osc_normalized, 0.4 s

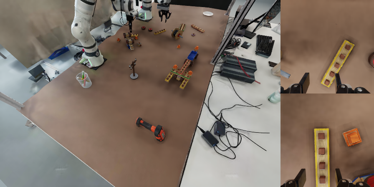R 48 33 71, 0 1 -100, 55 -83 -1, 53. L 351 247 152, 0 0 -100, -100 0 0, 46. Camera 821 -1087 765, -29 48 -83, 87 49 -2

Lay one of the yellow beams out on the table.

[-0.006, 0.001, -0.154, -0.014, 0.002, -0.015, -0.22, 0.000, 0.000, 0.000, 0.000, 0.000, 0.000, -0.02]
